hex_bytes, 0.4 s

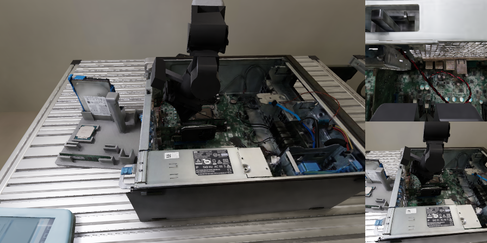R 12 393 382, -46 89 -5, -7 1 100, 0. Camera 451, 1 73 69, 100 -2 0

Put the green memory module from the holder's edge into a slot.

8067F47F88197FE7FDD56
